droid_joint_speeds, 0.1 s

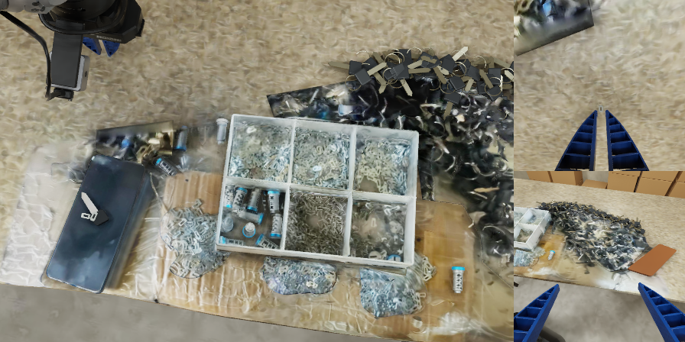R joints 60 -48 -70 -130 57 -59 43, 242 -412 188, 75 31 -59, 40 -91 3, 102. L joints -89 68 -88 -63 -74 -77 65, 470 353 38, 0 0 -100, -21 98 0, 11. Camera 146 59 875, 27 5 -96, 34 -94 5

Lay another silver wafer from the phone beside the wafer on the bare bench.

[0.00, 0.00, 0.00, 0.00, 0.00, 0.00, 0.00, 0.00, -0.12, 0.35, -0.16, -0.68, -0.01, 0.14, -0.15, 0.88]
